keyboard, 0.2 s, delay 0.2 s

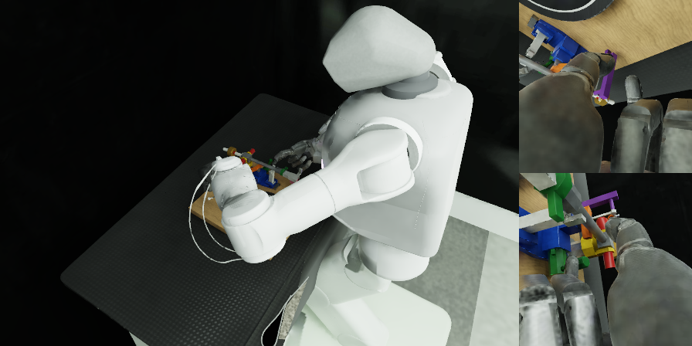R 77 978 1023, -86 13 -50, 11 -90 -43, 48, tips -48 -68 200, -44 -124 198, -21 -77 97, -3 -80 91, 17 -87 79. L -102 937 873, 12 97 23, -83 -3 56, 22, tips -43 85 194, -41 112 193, -20 80 101, 0 82 92, 19 85 84. Camera 1086, 1 71 70, 100 -1 0

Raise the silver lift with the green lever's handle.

R> a8 r3 w5 z2 L> z3
